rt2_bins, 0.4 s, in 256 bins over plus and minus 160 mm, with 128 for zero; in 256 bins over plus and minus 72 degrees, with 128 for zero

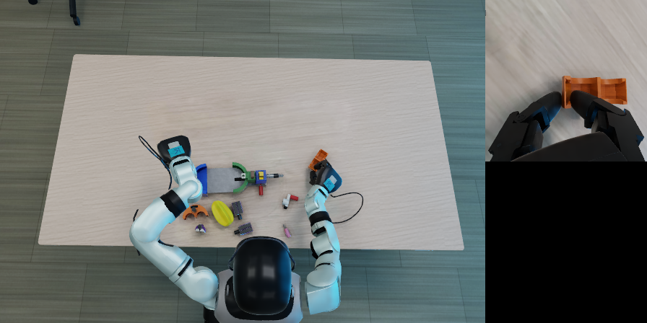R 395 -209 44, 49 26 -83, 79 -53 30, 9, tips -10 74 124, -8 90 121, -47 42 56. L 354 231 261, 1 1 -100, 98 18 1, 0, tips 8 78 122, 8 84 125, 46 40 54. Camera 59 57 1200, 30 0 -95, 3 -100 1

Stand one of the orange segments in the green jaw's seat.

0 113 144 144 107 117 152 255 128 128 128 128 128 128 128 128 128 128 128 128 128 128 128 255 128 128 128 128 128 128 128 128 128
